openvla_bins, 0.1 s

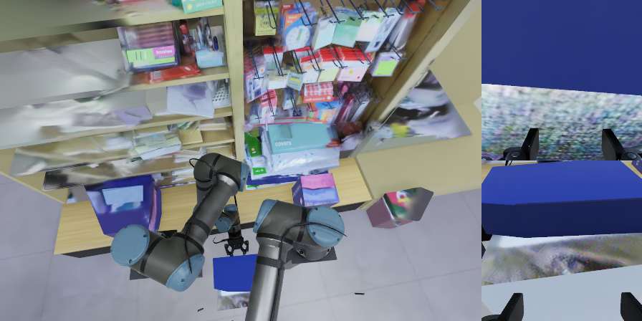R 7 784 1211, 1 -45 89, 100 -1 -2, 87. L -12 570 1445, 14 98 11, -99 15 -5, 60. Camera 1804, -2 -47 -88

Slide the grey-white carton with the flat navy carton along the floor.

128 128 128 128 128 128 255 129 131 126 126 128 128 175
